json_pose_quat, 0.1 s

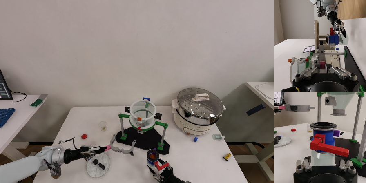R 401 -82 52, 71 65 -28, 68 -74 1, 63. L 416 169 177, 21 -98 1, 1 -1 -100, 14. Camera 100 -9 833, 76 2 -65, 2 -100 -1
{"right": {"position": [0.401, -0.082, 0.052], "rotation": [0.214, -0.745, -0.293, -0.561], "gripper": 0.063}, "left": {"position": [0.416, 0.169, 0.177], "rotation": [0.076, -0.071, 0.700, -0.706], "gripper": 0.014}}

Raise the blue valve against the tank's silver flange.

{"right": {"position": [0.424, -0.067, 0.056], "rotation": [0.172, -0.762, -0.226, -0.582], "gripper": 0.022}, "left": {"position": [0.415, 0.169, 0.177], "gripper": 0.000}}
